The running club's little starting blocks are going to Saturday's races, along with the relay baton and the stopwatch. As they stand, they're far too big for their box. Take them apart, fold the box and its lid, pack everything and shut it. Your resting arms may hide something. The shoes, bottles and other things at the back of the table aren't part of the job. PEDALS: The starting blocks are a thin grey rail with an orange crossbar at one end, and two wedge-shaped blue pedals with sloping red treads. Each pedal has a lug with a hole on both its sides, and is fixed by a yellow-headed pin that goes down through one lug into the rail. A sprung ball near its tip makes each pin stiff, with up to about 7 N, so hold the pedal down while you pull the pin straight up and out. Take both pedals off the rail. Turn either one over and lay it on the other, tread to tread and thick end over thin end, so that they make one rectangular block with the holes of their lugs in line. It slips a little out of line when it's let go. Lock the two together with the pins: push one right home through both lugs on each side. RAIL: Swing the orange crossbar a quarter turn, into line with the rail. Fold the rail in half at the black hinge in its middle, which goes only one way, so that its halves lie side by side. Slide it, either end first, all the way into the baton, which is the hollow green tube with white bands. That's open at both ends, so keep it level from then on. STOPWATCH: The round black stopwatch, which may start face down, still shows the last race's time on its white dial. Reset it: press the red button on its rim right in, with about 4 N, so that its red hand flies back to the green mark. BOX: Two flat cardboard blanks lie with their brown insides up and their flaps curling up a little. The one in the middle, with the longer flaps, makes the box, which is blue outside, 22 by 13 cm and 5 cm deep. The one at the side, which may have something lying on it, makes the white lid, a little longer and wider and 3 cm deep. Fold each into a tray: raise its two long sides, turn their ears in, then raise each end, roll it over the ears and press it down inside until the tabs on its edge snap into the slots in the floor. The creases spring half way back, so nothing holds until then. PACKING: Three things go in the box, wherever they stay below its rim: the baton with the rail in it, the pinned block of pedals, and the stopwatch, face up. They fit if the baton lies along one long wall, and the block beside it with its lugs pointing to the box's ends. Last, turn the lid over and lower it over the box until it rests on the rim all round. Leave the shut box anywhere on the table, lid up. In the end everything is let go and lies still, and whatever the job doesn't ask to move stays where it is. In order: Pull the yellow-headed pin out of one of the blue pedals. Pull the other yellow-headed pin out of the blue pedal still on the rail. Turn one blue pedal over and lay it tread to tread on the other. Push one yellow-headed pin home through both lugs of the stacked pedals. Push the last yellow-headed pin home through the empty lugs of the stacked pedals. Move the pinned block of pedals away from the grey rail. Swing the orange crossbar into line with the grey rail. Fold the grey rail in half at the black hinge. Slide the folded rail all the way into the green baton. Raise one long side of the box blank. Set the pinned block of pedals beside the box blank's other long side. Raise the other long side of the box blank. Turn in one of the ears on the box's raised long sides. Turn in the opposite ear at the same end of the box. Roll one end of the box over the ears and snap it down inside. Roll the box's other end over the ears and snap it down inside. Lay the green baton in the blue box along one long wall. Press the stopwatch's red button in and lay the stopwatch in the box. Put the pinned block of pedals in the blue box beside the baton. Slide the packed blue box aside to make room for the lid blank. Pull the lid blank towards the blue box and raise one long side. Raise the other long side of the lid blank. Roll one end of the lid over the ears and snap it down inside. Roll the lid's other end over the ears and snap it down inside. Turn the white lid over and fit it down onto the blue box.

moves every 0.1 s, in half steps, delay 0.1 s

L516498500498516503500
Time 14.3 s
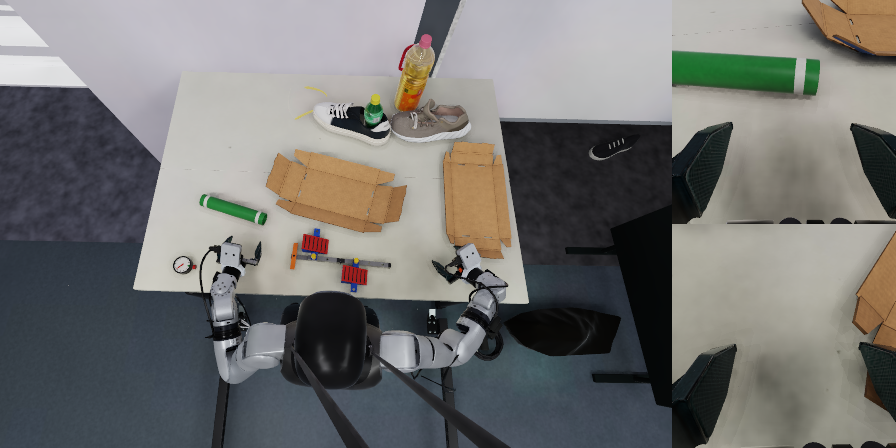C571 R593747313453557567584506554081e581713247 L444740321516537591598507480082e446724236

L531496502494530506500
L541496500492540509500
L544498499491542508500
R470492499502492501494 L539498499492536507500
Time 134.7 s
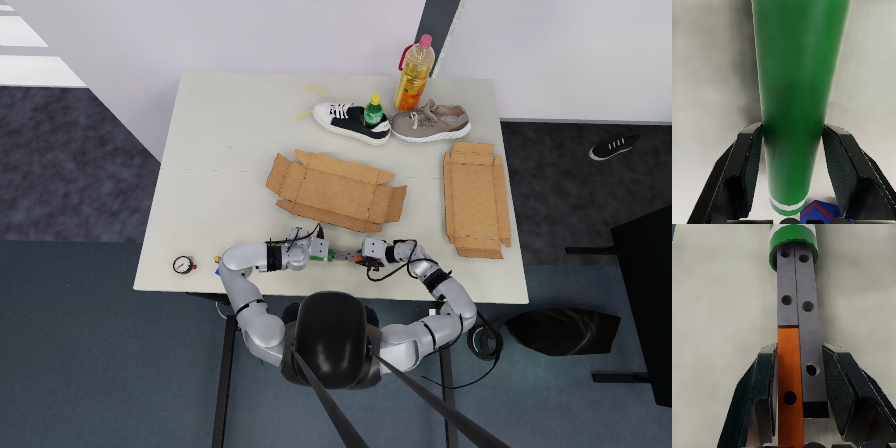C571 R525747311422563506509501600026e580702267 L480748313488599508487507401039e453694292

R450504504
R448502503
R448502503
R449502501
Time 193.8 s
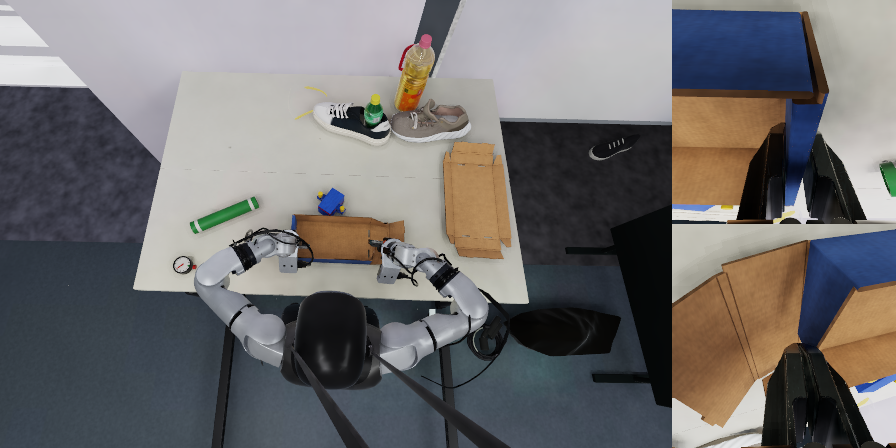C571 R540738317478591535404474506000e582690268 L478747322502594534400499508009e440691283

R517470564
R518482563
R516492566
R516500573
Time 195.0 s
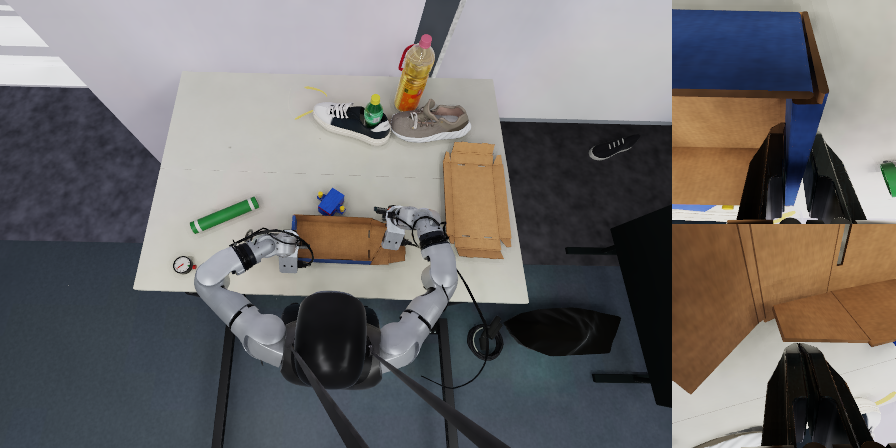C571 R544742338480592532403476508000e570692284 L478747322502594533400499508009e440692283

R466484435506496506500
R467482433504496505500e540514449
R466480437504496505500e532510456
R489440455506496510500
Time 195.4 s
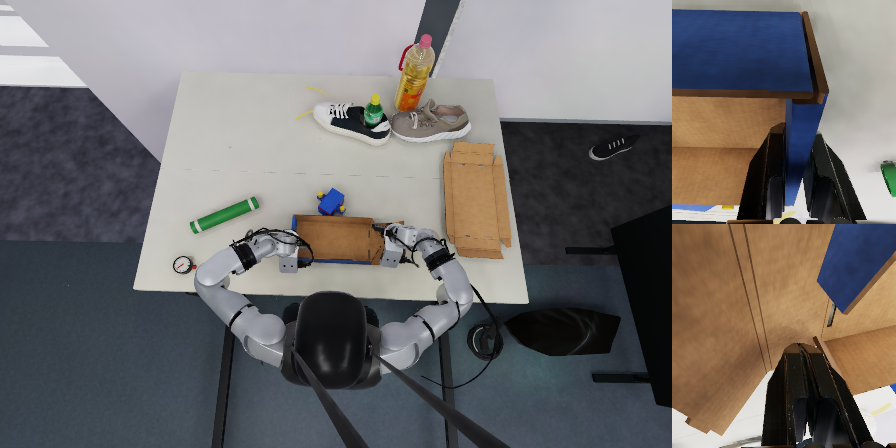C571 R542743326480593532403476508000e578694274 L478747322502594533400499508009e440692283

R510398469506498515500
R535414478504498518500
R548448484502496522500
R558472491501496519500
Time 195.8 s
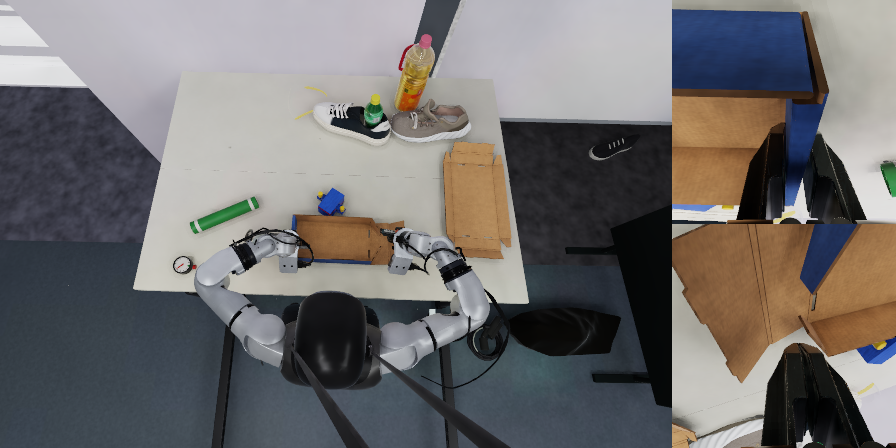C571 R547731320474590534405470508000e583689267 L478747322502594533400499508009e440692283

R571482496502498517500
R573492497502498517500
R574498496503500515500
R551496499503500511500
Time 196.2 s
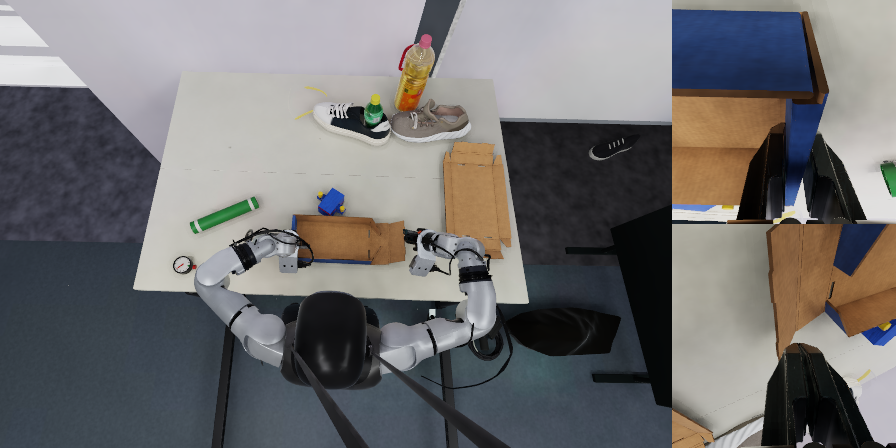C571 R559729319463587534409459506000e584687263 L478747322502594533400499508009e440692283

R536508497501500510500
R526516499502500513500
R523522499502500513500
R522518501501500510500
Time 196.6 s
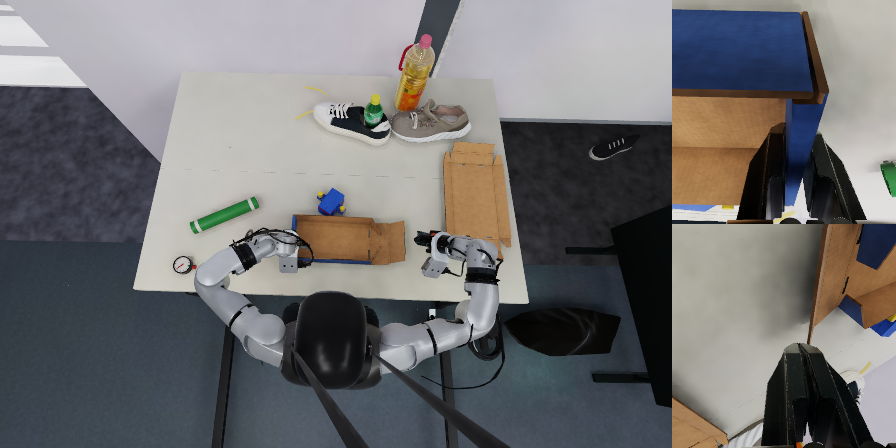C571 R565731318457583534413452507000e585688263 L478747322502594533400499508009e440692283

R517512503502500508500
R516512500502502505500
R513512501502500505500
R512512500501500507500
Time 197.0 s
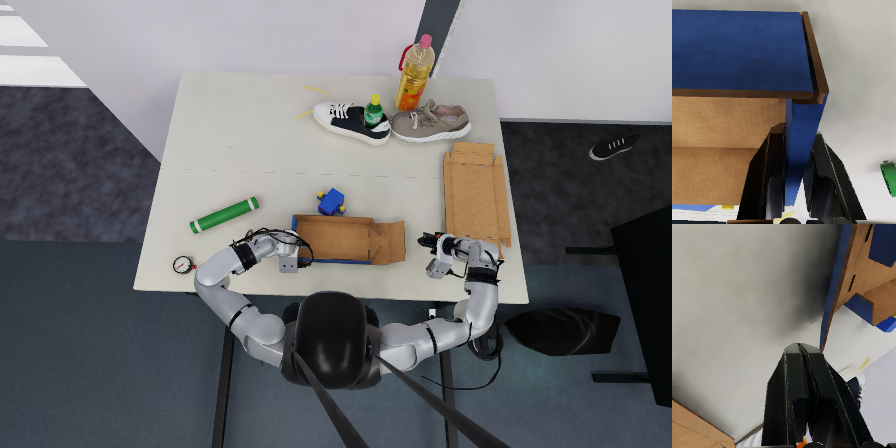C571 R568733319452581535415447506000e584690264 L478747322502594533400499508009e440692283

R513512501
R512508500501500503500
R506504501
hold
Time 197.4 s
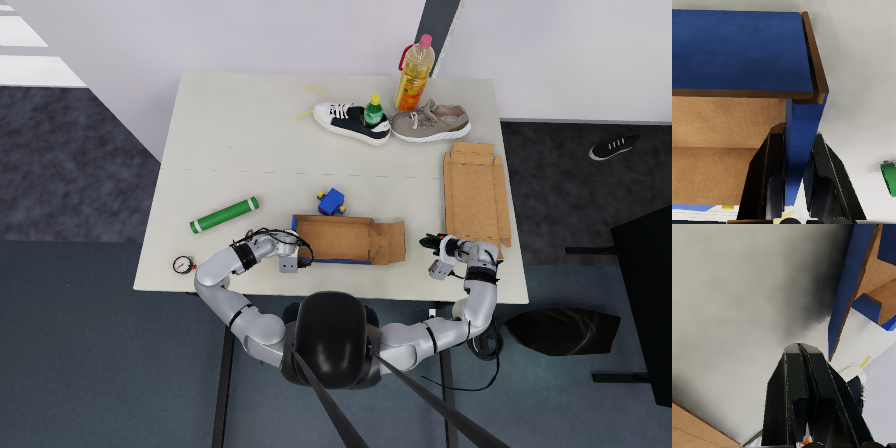C571 R570735318450579535417444507000e584690264 L478747322502594533400499508009e440692283

hold
hold
hold
R494528503501500510500
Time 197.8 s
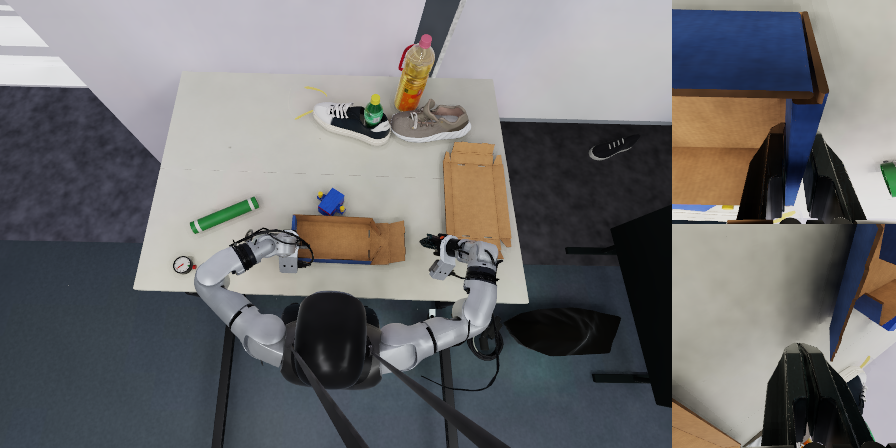C571 R570736318450579535417444506000e584691265 L478747322502594533400499508009e440692283

R488556505502498517500
R489556503501498514500
R480538503502500508500
R458528502502500505500
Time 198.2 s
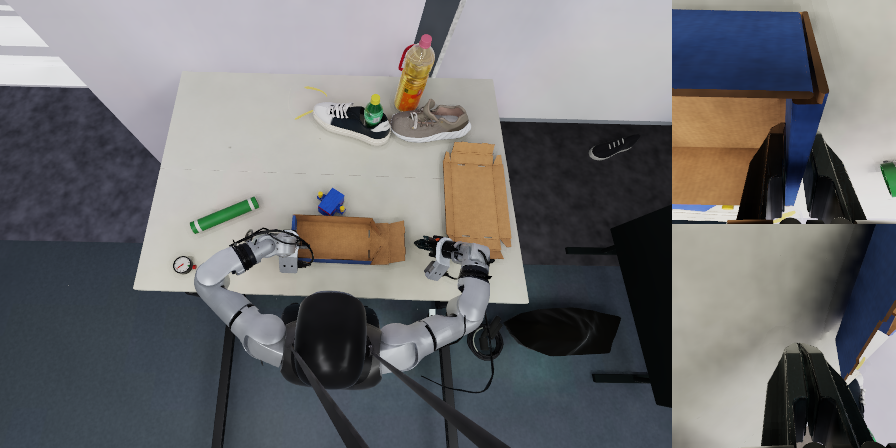C571 R568743319443574535422438505000e583695266 L478747322502594533400499508009e440692283

R428512505502500505500
R414494509504500505500
R433484508504500505500
R433476508
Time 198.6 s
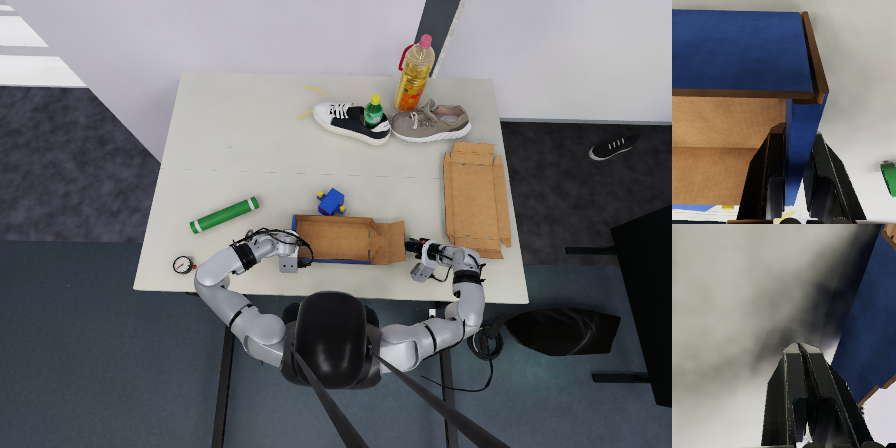C571 R558747319442574535423437506000e583699264 L478747322502594533400499508009e440692283

R428470510502500501500
R435474505
R434466504502500492500e501492503
R432466503500500479500e499490511
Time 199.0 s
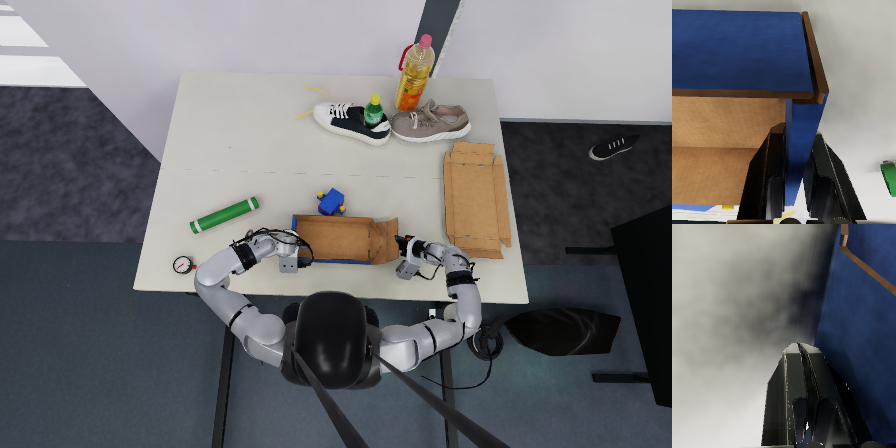C571 R548743320444575535421438506000e583700264 L478747322502594534400499508009e440692283

R443472500499498486500
R459470495497498485500
R473466494497498477500
R472458496499498481514
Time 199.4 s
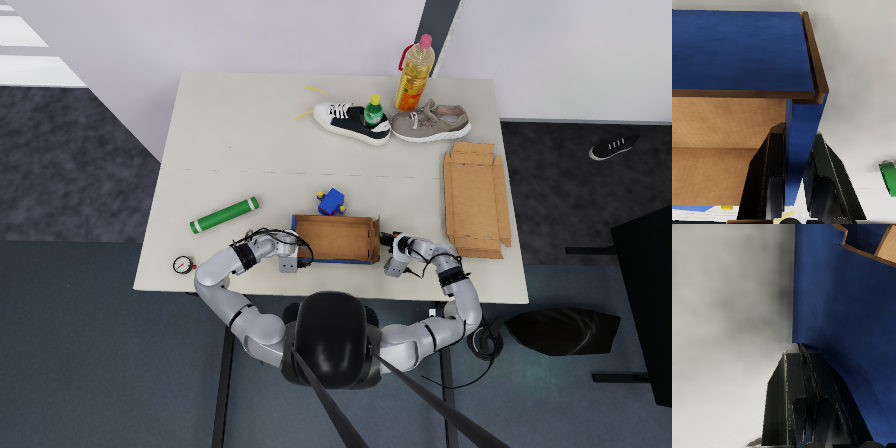C571 R540739321455582536414450506000e582699266 L478747322502594534400499508009e440692283

R480462495499500490507
R482480495497500496514
R481490496499498502509
R483502497499498502523
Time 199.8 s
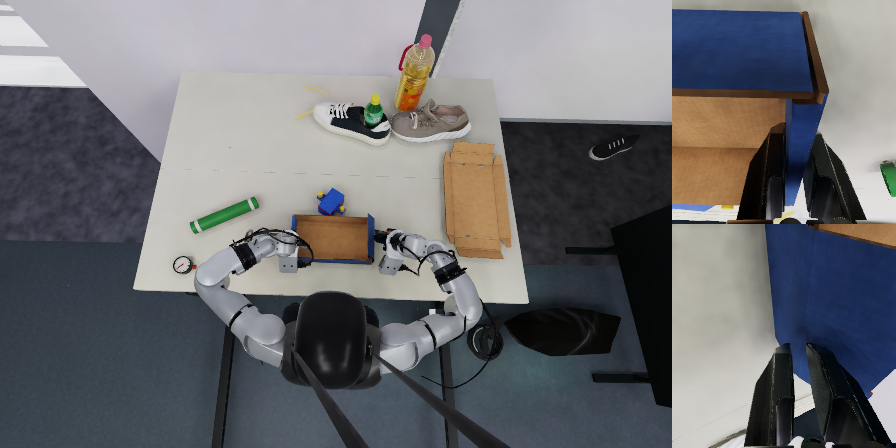C571 R537734321462585535410457506013e582696268 L478747322502594534400499508009e440692283

R480506498501498503518
R473510499499498502518
R470512499500498500510
R473518499499498493505
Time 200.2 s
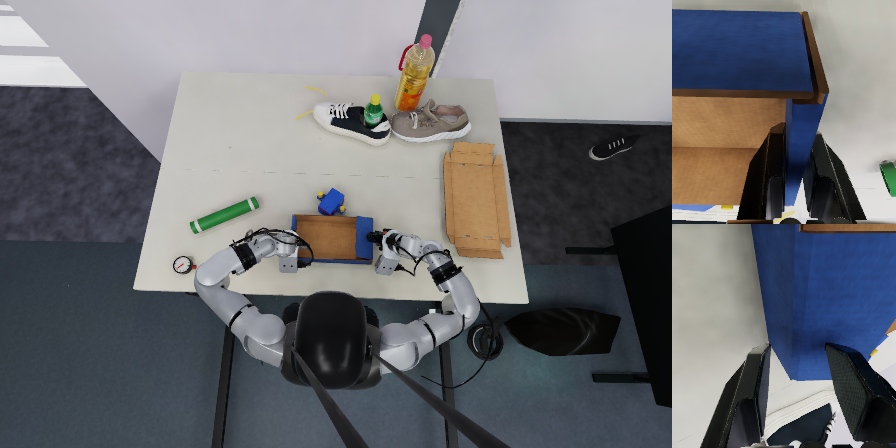C571 R534735321461585535410456506038e581698269 L478747322502594534400499508009e440692283

R480520498501500487500
R488522498499500477500
R492524498500498472500
R498524499498498467490
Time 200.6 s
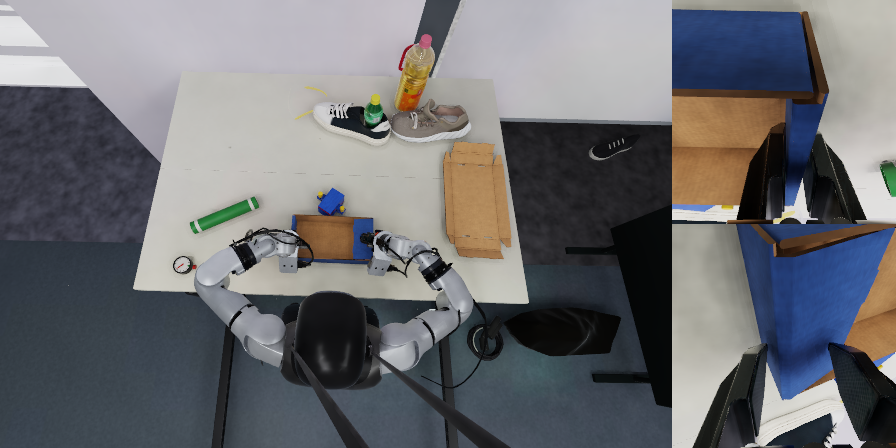C571 R531739321469588535407465506040e578700272 L478747322502594534400499508009e440692283

R504524497498500467490
R504518497499500477493
R503516495499498481489
R506514497498498478490
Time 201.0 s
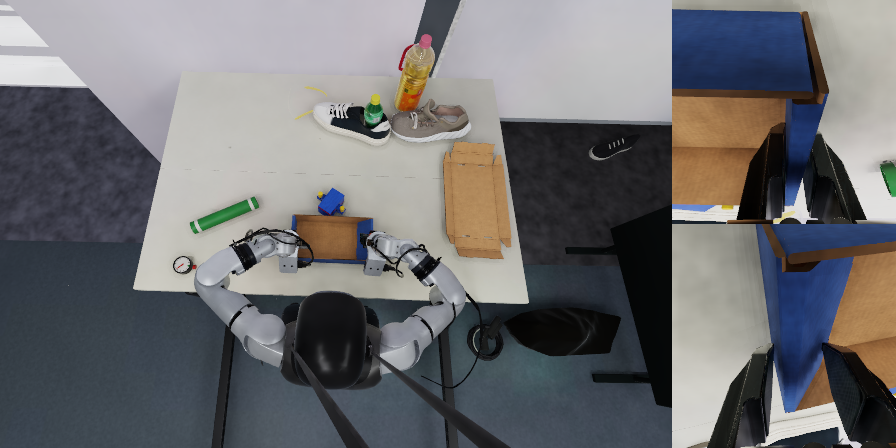C571 R532743321484593534402481506029e575701276 L478747322502594533400499508009e440692283

R502512497499498481494
R506510497499498481492
R509508496498498478493
R506502497498498483480
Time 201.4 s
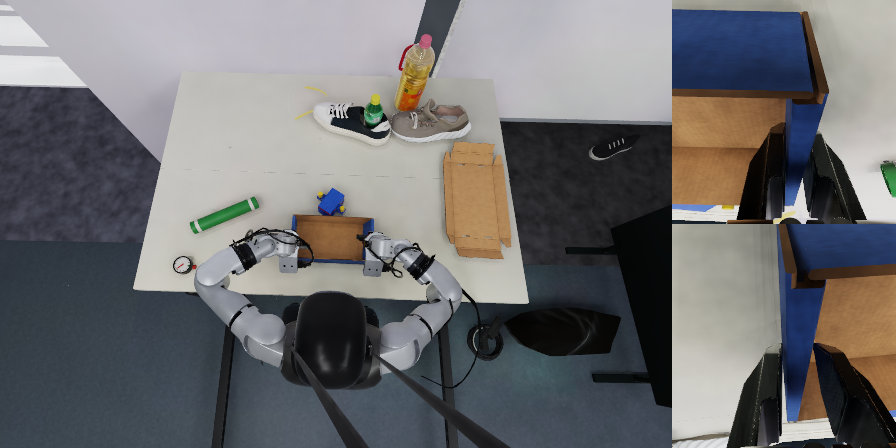C571 R533745321495594534400493506019e574701277 L478747322502594533400499508009e440692283

R502500497500498488483
R498498499500498496492
R494498499500500500493
R494498499500500500493
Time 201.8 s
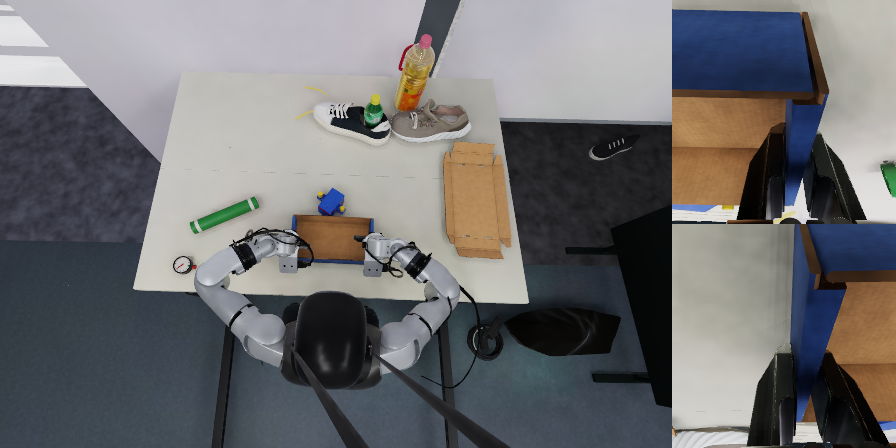C571 R534745321502594534400500506008e573701279 L478747322502594533400499508009e440692283

R494498499500500500493
R494498499
R496498500
R496498500
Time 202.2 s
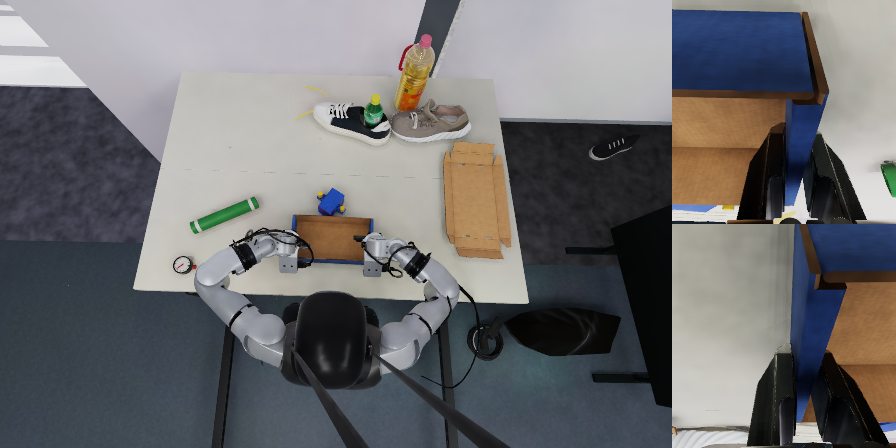C571 R534745321503594533400501506008e572701279 L478747322502594533400499508009e440692283

hold
L500500500500498500514
L500500500500498500509
L498500499500500500522
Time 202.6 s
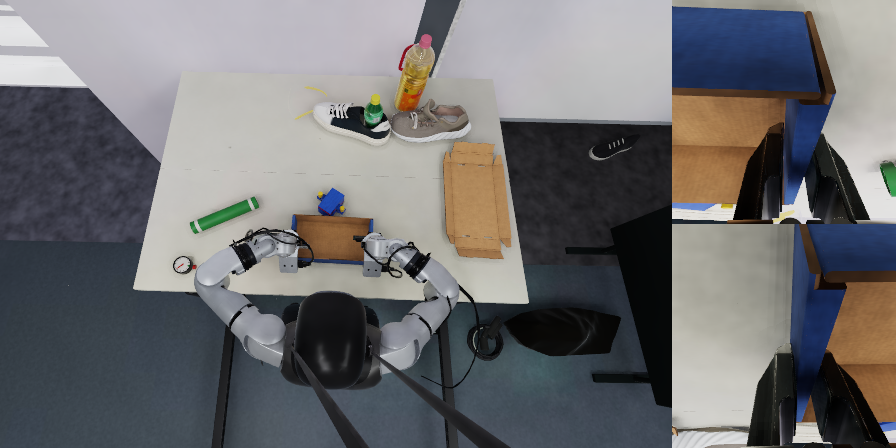C571 R534745321502594533400500506008e572701279 L478747322502594534400500507015e440691283

R502498501 L499500497499502502516
L499472490499502502509
L497442485
R504500500e504484500 L501422478
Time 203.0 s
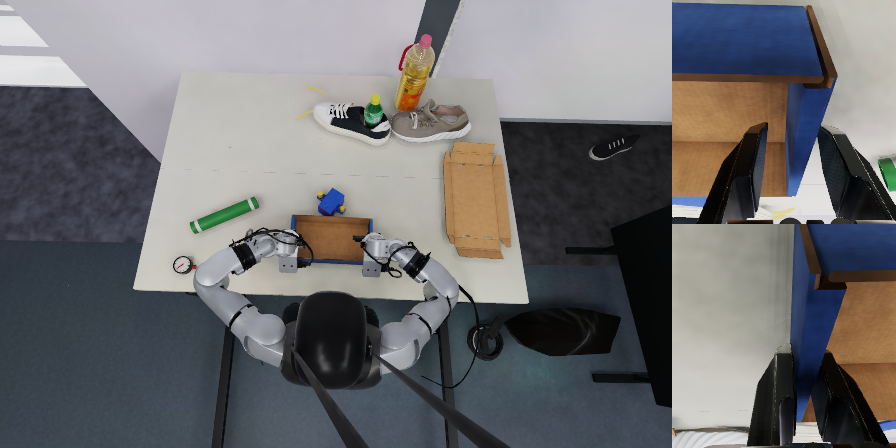C571 R533745321502594533400500506008e572701279 L478744321501594534400499508033e440690283

R504500500e505482503 L493436480499490493500
R504504497 L484450484500480488500
R499504497 L471472495500470484500
L466484504502464480500
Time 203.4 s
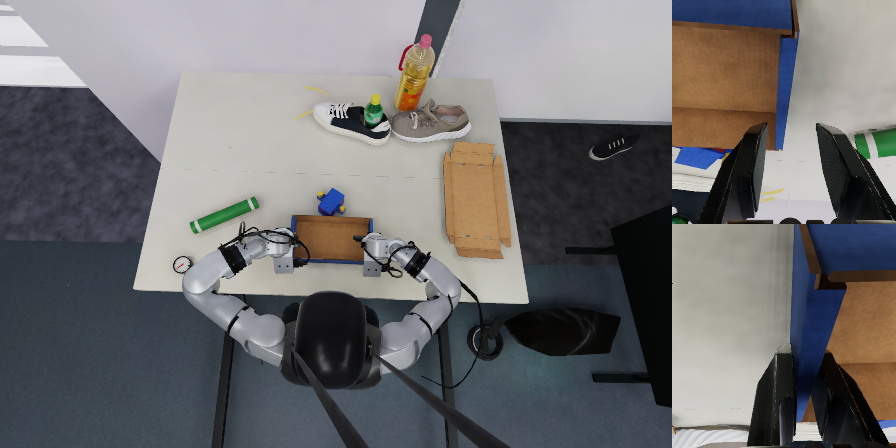C571 R533745321502594534400500505008e572700279 L475733319502593536400502500033e436685279

R489500491500512500493 L460494510502460480500
R474500485500524500493 L461494512503460479500
R463498479500530500493 L461494512503460479505
R462498478500532500493e471506523 L456494512503458479505
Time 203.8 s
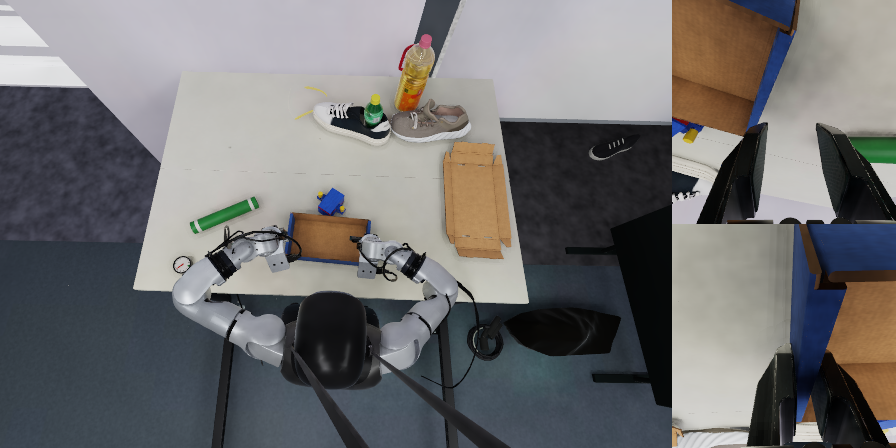C571 R530745319504594533401500513008e571701280 L468732320503593537403512478034e433683273

R465498480501534498493e470498525 L458496513505458480500
R466500479501534498493 L458496513505458480500
R463502477500534500493 L456496512505458480500
R465498480503534499493 L456494512505458480500
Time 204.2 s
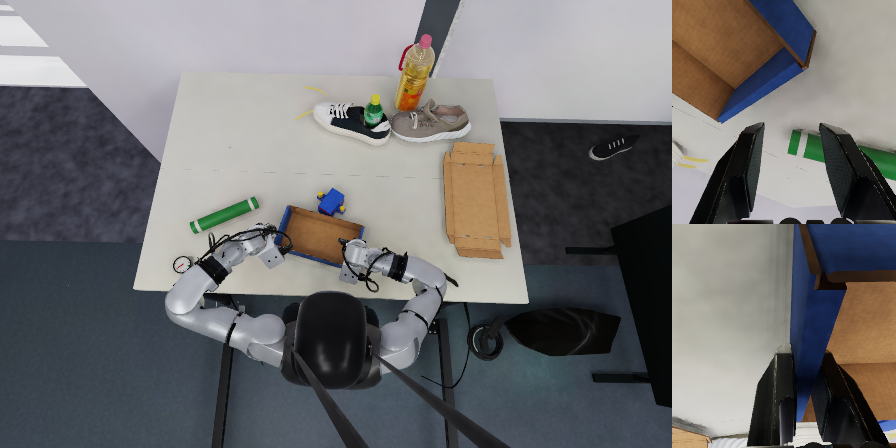C571 R523745316510595531405500532008e564702285 L461731322504591540414524456038e431681269

R468500480501534498493 L455494514503458479500
R468506475498534499493 L455494514503458479500
R468506475498534499493 L452496512505458480505
R472506477499536497493 L452496512505458480505
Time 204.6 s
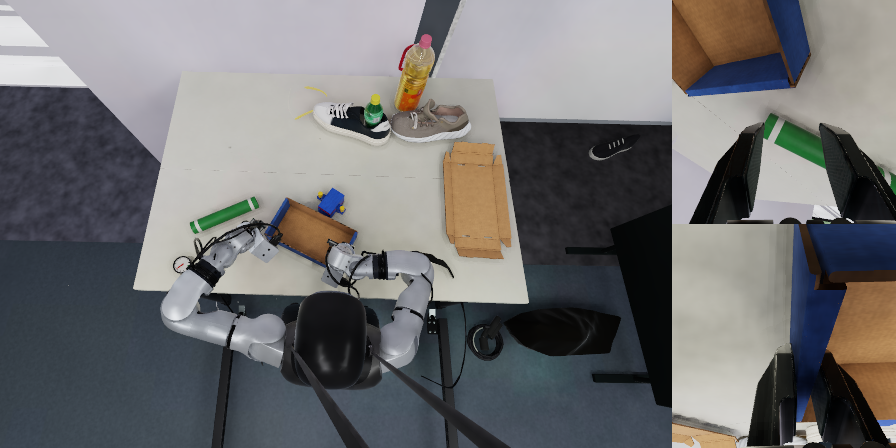C571 R515744312515594529412499548008e555697291 L454730325505590543430534437039e430680265

R471504479499536497493 L452496512505456480500
R474504481499538497493 L452496512505456480500
R487504490501528498493 L450496511505456480500
R500506500503516499493 L450496511504456481500
